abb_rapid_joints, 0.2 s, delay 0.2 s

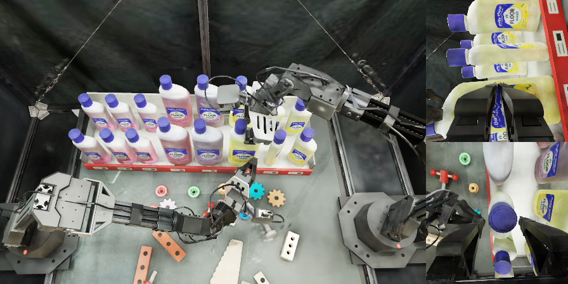R joints -35 2 2 9 71 -32, 211 -102 215, 1 32 -95, 100 -6 -1, 53. L joints -3 38 0 107 59 -37, 164 -124 131, 80 -58 -14, -10 10 -99, 0. Camera -140 -20 875, 44 1 -90, -1 -100 -2
T_ROB_R: MoveAbsJ [-34.5,1.8,1.8,9.0,70.7,-31.5], vmax, fine, tool0;
T_ROB_R: g_MoveTo 52.5;
T_ROB_L: MoveAbsJ [-2.9,38.4,-0.4,106.5,59.4,-36.9], vmax, fine, tool0;
T_ROB_L: g_MoveTo 0.0;

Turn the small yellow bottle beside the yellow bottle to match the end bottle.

T_ROB_R: MoveAbsJ [-35.3,0.1,-5.0,9.1,78.3,-31.2], vmax, fine, tool0;
T_ROB_R: g_MoveTo 53.8;
T_ROB_L: MoveAbsJ [-2.8,41.0,-6.3,104.9,58.4,-34.1], vmax, fine, tool0;
